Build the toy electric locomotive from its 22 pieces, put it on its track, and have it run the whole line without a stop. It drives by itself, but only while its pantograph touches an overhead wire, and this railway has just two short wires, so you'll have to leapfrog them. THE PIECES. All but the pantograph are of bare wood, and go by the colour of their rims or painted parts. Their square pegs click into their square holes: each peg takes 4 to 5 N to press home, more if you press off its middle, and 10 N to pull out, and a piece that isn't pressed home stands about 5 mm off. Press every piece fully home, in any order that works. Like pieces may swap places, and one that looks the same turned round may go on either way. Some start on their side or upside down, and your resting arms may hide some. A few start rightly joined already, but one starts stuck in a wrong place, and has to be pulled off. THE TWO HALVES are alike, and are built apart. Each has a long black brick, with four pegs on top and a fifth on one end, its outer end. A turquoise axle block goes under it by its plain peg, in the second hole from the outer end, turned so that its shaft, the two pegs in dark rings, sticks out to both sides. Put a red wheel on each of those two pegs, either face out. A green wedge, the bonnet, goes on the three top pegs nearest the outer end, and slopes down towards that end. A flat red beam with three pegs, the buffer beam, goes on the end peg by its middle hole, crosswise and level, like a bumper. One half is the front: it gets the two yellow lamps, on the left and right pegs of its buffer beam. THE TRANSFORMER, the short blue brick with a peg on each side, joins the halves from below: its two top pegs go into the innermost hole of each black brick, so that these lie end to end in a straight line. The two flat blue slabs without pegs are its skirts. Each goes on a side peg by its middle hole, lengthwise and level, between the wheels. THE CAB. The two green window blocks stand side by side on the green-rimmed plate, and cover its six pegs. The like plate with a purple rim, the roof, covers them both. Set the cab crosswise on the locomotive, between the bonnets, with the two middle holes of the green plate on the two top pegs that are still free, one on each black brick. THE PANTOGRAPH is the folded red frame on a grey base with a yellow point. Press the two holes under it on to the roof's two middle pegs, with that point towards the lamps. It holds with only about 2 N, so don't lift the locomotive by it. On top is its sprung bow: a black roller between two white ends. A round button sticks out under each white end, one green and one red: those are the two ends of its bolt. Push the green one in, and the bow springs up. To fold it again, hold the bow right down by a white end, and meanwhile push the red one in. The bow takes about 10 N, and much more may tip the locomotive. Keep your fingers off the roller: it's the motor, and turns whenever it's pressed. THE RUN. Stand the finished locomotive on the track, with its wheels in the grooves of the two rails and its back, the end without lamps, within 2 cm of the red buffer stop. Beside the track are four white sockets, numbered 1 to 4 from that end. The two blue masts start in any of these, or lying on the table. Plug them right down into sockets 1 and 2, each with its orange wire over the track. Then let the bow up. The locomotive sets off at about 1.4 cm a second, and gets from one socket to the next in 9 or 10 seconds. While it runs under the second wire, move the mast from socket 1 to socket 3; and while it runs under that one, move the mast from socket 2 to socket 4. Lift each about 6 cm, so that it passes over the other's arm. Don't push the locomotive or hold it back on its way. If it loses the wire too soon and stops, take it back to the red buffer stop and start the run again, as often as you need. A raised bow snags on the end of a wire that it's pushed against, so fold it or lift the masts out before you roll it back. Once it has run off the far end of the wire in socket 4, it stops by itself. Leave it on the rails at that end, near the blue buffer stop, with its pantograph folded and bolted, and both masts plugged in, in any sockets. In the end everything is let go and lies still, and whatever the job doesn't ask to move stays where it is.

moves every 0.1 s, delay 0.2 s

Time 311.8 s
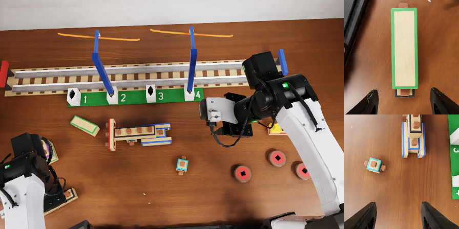C569 R526674314445584501494494600043 L417700272479597489451500587050

L498498502
L498498502
L498498502
L498498502
L498498502
L498498502
L499499502
L499498502
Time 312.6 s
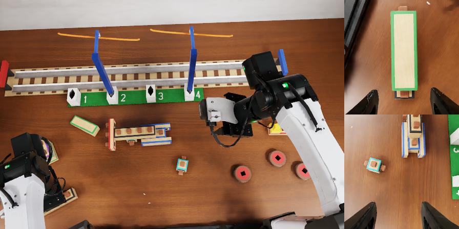C569 R526674314445584501494494600043 L417700272478597488452500587050

L499498502
L499498502
L498501502
L498503503
L497509502
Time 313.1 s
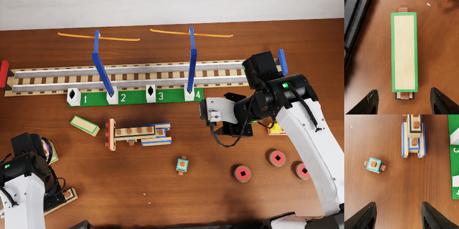C569 R526674314445584501494494600043 L417700272478597488452500587050

L496513500
L496519496
L496522495
L496524493497501499500
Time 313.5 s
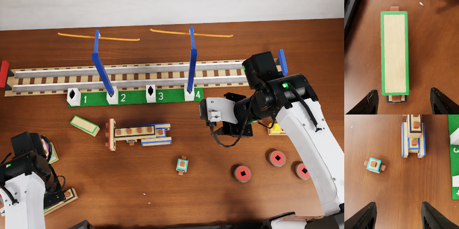C569 R526674314445584501494494600043 L415702274476597490451497587050

L496524492497501499500
L497525490497501499500
L497531489497501498500
L499530490497500498500
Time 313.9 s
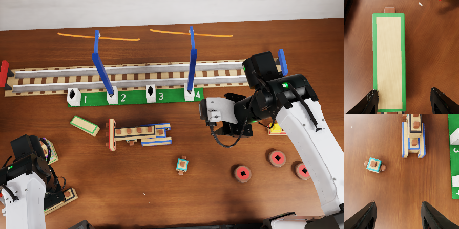C569 R526674314445584501494494600043 L413706274476597491451496587051

L501534488496500497500
L502537487496499496500
L502540486496499496500
L502543486496499496500
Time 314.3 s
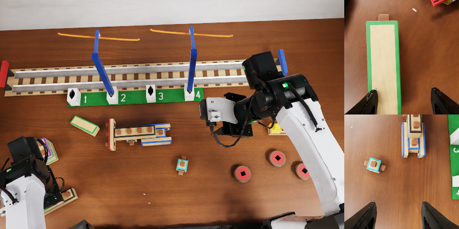C569 R526674314445584501494494600043 L412707274474596493453494588051

L502543486496499496500
L501546485496499496500
L501549484496499496500
L501552483496498496500
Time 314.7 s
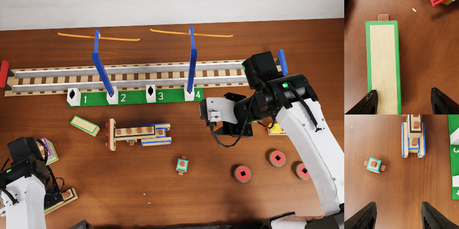C569 R526674314445584501494494600043 L412707274473596493453493588051

L501552483495498496500
L501552483495498496500
L501552483495498496500
L501552483495499496500
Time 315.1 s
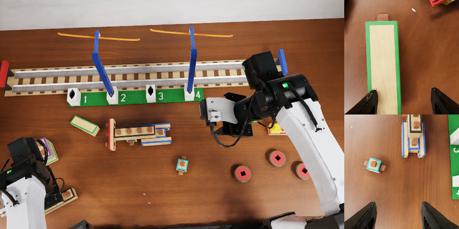C569 R526674314445584501494494600043 L411707274473596494453492588051

L501552483495499496500
L501552483495498496500
L501552483495498496500
L501552483495498496500
L501552483495499496500
L501552483495499496500
L501552483495498496500
L501552483495498496500
L501552483495498496500
L500500500500500500500
hold
L501498501
hold
L501497501500500500500
L501495501
L502491502503500503500
L502487503504501504500
L504483503504501504500
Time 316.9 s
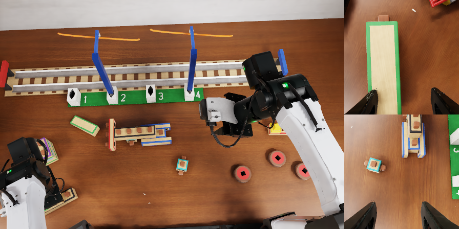C569 R526674314445584501494494600043 L412706274473596493453493588051

L506482501503500502500
L506483502501499500500
L505485503500498499500
L505488503499497497500
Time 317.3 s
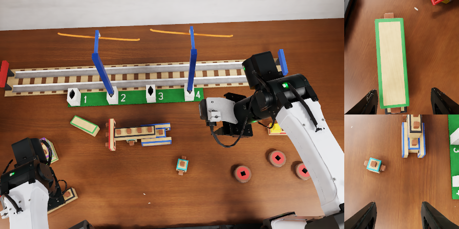C569 R526674314445584501494494600043 L414703273471596494455492589051

L506489502498497496500
L506492502498497496500
L507494503499498496500
L505499504500498497500
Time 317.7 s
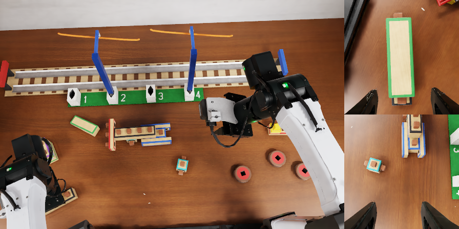C569 R526674314445584501494494600043 L416700272474596489453498588051

L502502505502499498500
L501504504
L502503503
L503503501
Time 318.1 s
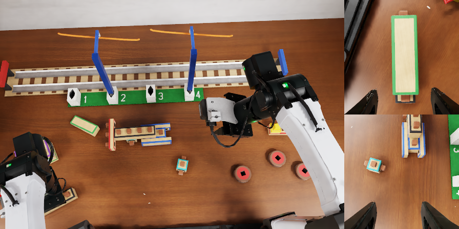C569 R526674314445584501494494600043 L416700272476596487452500588051

L503503500
L504503500
L504503499
L504503499
L504503499
L504503499
L504503499
L503502499
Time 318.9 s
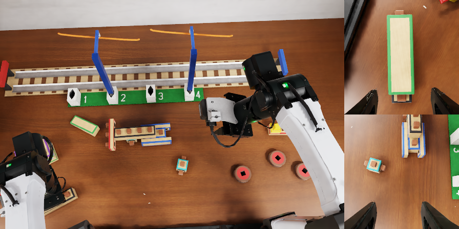C569 R526674314445584501494494600043 L416700272476596488452499588051

L502501500
hold
hold
hold
